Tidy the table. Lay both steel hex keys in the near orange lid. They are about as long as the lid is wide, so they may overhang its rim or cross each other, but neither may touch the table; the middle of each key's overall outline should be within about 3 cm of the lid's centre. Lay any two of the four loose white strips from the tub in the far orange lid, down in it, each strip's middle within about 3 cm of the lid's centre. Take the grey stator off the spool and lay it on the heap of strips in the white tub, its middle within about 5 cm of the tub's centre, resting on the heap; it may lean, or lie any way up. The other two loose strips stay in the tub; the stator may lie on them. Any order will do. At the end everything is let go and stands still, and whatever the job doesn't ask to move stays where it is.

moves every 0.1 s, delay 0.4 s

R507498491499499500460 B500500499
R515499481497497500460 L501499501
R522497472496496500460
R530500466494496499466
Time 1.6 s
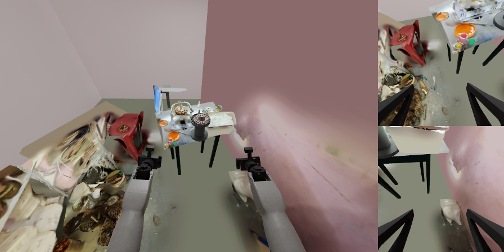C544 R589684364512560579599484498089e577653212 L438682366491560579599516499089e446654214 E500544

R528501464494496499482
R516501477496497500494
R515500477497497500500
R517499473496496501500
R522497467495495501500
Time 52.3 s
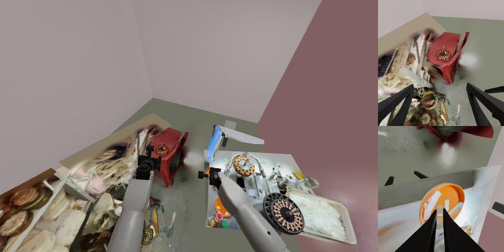C544 R541718351502586551511449585014e582656224 L439686366490560579599516500089e448658214 E500544

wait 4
R499491492
R498482484
R499468471
R503465458498500499500
R513475456495501499514
R521486463493502499514e514498473
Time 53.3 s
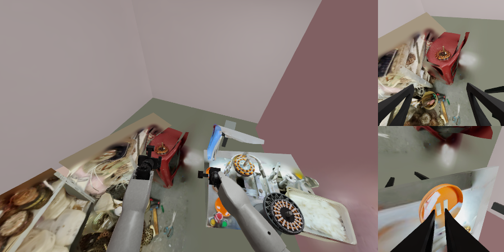C544 R539715350501586551512449585016e583656223 L439686366490560579599516500089e448658214 E500544

R526492468492503499509e508499475
R518496478495503499500
R513500476494502500500
R521501474491503500500
R530501471489504499500e507498483
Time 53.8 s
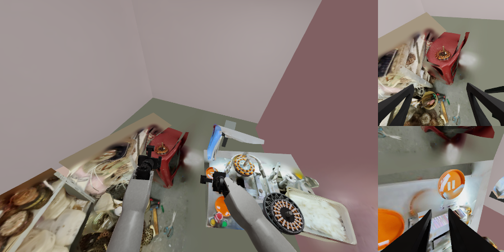C544 R544702334503589545514455588028e591655213 L439686366490560579599516500089e448658214 E500544

R526501482493504498500e499500486
R523503484490504498500
R518507478485504499500
R521503488489504498500e501500503
R526503499490505495500e498501512
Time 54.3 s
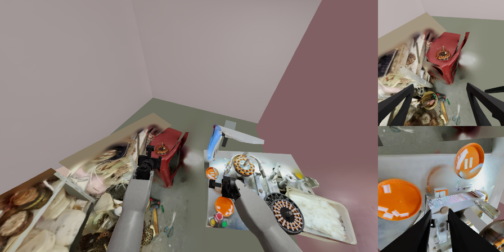C544 R555701323506594533519467592029e595654207 L439686366490560579599516500089e448658214 E500544

R522507499487506495500
R511507499489504497500
R511507503494503497500
R509509501496502498500e492502506
R508511499496502498500e489503503
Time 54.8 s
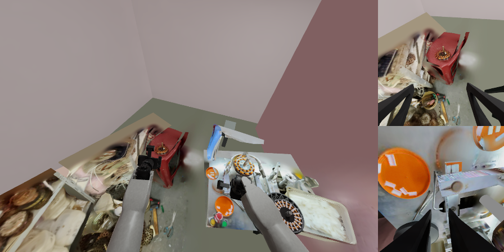C544 R565703316511599512525486596029e595654207 L439686366490560579599516500089e448658214 E500544

R505510499496502499500
R501509497496501499500
R503508499497501499500
R504506501497501499500
R505507500497501499500e490502503
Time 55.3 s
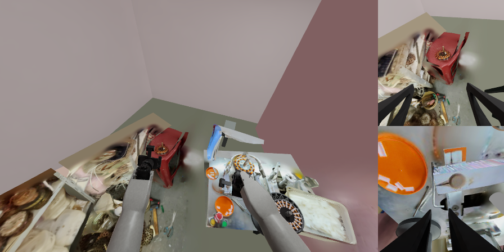C544 R570707317515599501529494595029e594655213 L439686366490560579599516500089e448658214 E500544

R503504500e491502500
R499502498
R498502497
R501501498
hold
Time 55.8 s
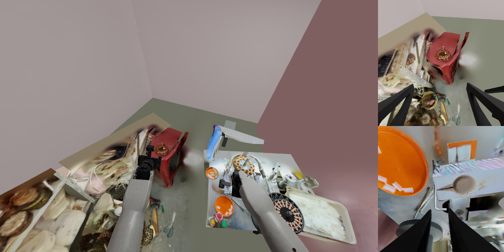C544 R571710317516599496531499595029e592655215 L439686366490560579599516500089e448658214 E500544

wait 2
R500504499500496500500
R500507498500492500500
R501510498500493500500
R501511497499496499500
R500510498
R499509500500498500500
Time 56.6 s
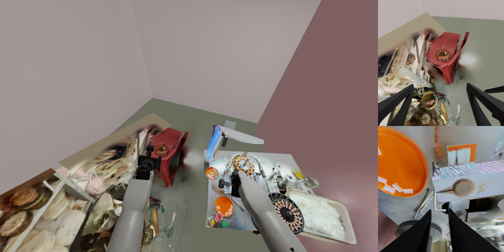C544 R571711317516599497527499596029e590656215 L439686366490560579599516500089e448658214 E500544

R500508500
R500508500500498500500e506499502
R500506499e507499502
R501503500
R502500501
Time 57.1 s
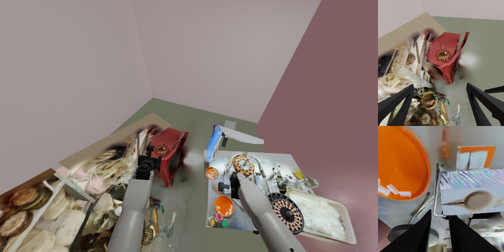C544 R571715317517598497521499598029e591655214 L439686366490560579599516500089e448658214 E500544

hold
hold
R501500504
R501500506
R501500506
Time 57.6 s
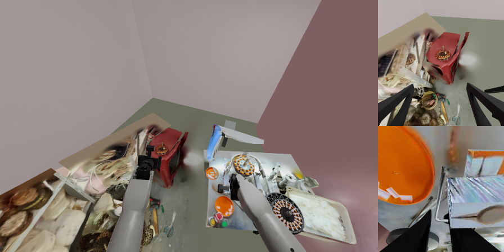C544 R570717315517598497519500598029e593655214 L439686366490560579599516500089e448658214 E500544

R500499503
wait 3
R499504500
R499507499
R500508499
R499508499
R498508500
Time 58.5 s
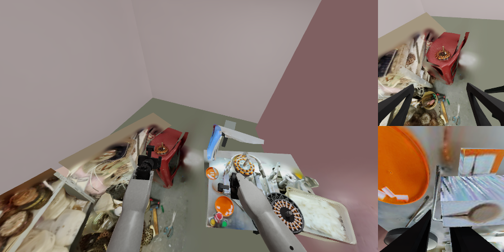C544 R571717317517598497520500598029e593655215 L439686366490560579599516500089e448658214 E500544

R499507499e504499502
R499506499e505499502
R499506499
R500505500
R500505500
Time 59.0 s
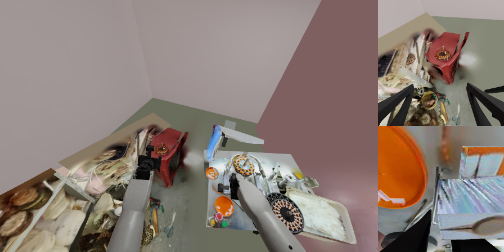C544 R571719317517598497520500598029e592655215 L439686366490560579599516500089e448658214 E500544

R500505500
R500505500
R500505500
R500505500
R500505500
R500506500
R500506500
R500505499
R500505499
R500502500
R500498500
R500499500500499500494
R499500499500499500494
R499501499500500500489
R498501499500500500489
R498501499500499500489
R499501499500499500490
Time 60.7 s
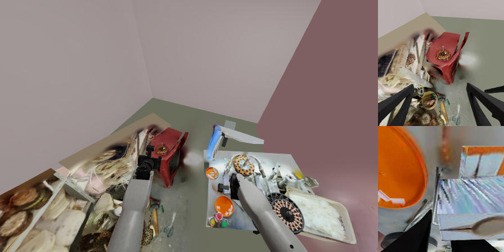C544 R571720317517599497520500598025e594655216 L439686366490560579599516500089e448658214 E500544

R499501499500500500494
R499501499500500500494
R499500500500500500494
R499500500500500500504
hold
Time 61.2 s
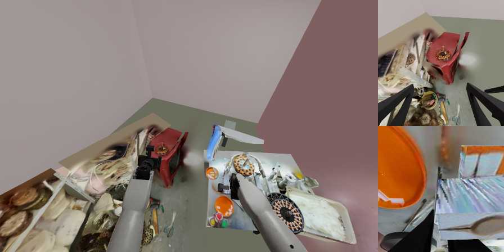C544 R571720317517598497520499598019e594655216 L439686366490560579599516500089e448658214 E500544

hold
R500497499
R500494498
R498489494
R498486490
R494486485500502500500
R491487483501503500500
R480491485502509502500
R473495487502513503500
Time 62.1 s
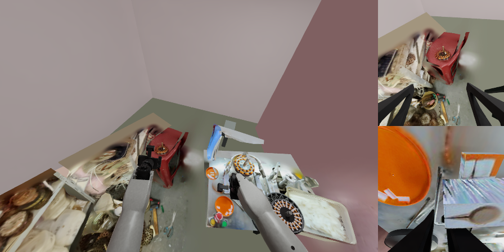C544 R570716316516599497519499598019e594655215 L439686366490560579599516500089e448658214 E500544

R479498492501510503500
R481499494500508503500e465507488
R484498495501510502500e457507486
R481498495501511502500e453506485
R475500492500507504500
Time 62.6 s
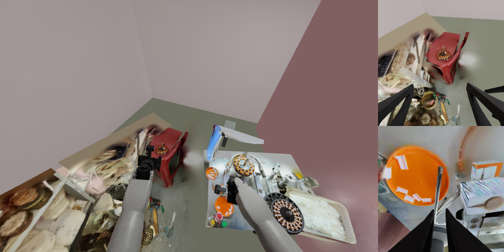C544 R562712309514599497532498595019e591655209 L439686366490560579599516500089e448658214 E500544

R483504493500504503500
R497505497501504500500e467501490
R501506498500504499500e460500489
R492507497500503501500e457500490
R482508494499502503500
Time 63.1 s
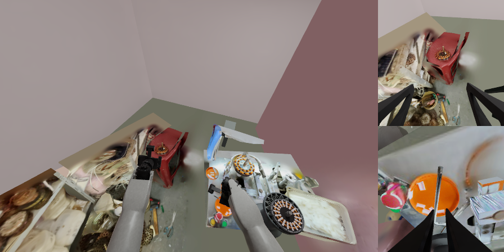C544 R552711307509600496543499590019e574658204 L439686366490560579599516500089e448658214 E500544

R490507495
R500505498500503500500e483499495
R504503500e485499496
R500502499
R496502498
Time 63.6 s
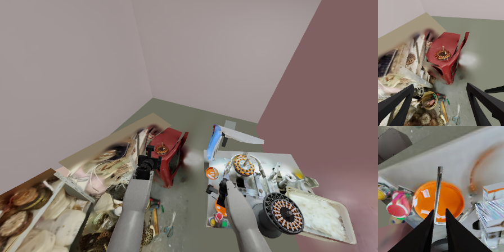C544 R549713306508600497547499588019e561658201 L439686366490560579599516500089e448658214 E500544

R501502499
R502501499
R502501499
hold
hold
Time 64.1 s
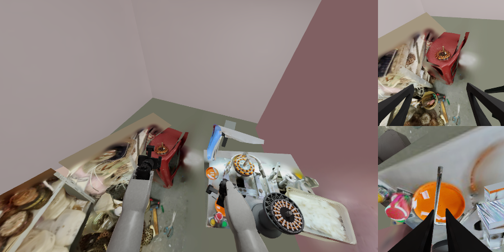C544 R550714306508600497549498587019e558657200 L439686366490560579599516500089e448658214 E500544

hold
hold
R500503500
R500506499
R500506499
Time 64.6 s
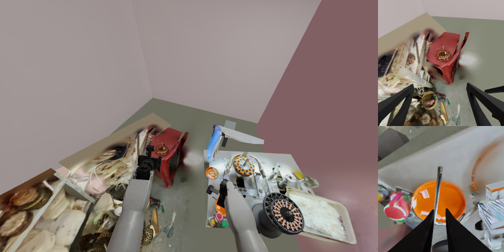C544 R550714305509600497549499587019e558657200 L439686366490560579599516500089e448658214 E500544

R500506499
R499507500e493499499
R499506500e492499499
R498503499500500500514
R498500499500500500512
R500500500500500500509
hold
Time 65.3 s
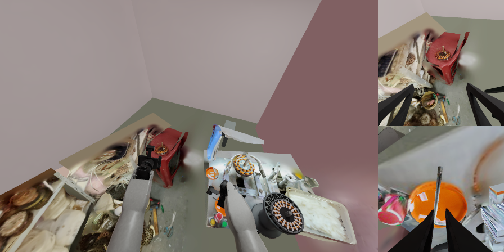C544 R551717305509600497549498587019e557657200 L439686366490560579599516500089e448658214 E500544

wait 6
R500490500
R501481500
R515475502502505501494
R529475503503510503494
R539485502503513503500
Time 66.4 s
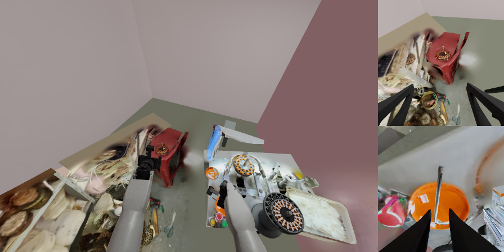C544 R551717305508600496550499587030e556657199 L439686366490560579599516500089e448658214 E500544

R534494501502511502500e499500497
R523499499501508502500e495500498
R512499499501506503500
R507503500501504503500
R508506501501504501500
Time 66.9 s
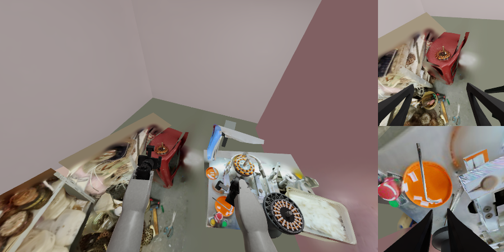C544 R562707306505600499560498580024e557657199 L439686366490560579599516500089e448658214 E500544

R509508500501503501500
R505508499500503501500
R505507499
R505506499500502501500
R506505500
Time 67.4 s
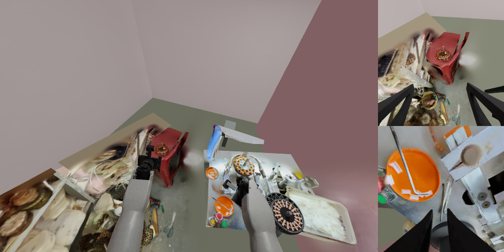C544 R569708307502600501567498574024e557657199 L439686366490560579599516500089e448658214 E500544

R506505501501502501500
R503504500
R501502499
hold
hold
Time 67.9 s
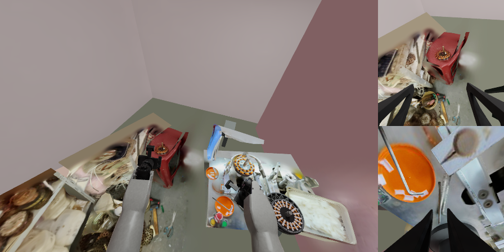C544 R572711307501600501570499572024e557657199 L439686366490560579599516500089e448658214 E500544

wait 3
R500506498
R500512496
R499516495
R500515496
R500512498
R500509500e506501500
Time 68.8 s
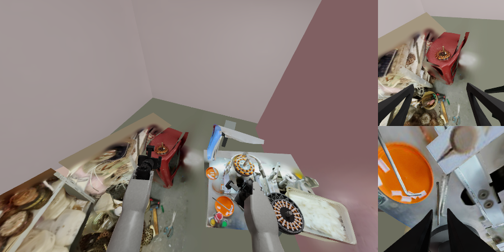C544 R572712307500600502570498571024e556657198 L439686366490560579599516500089e448658214 E500544

R500508500e508501500
R502508500
R504508499
R502507499
R501504500
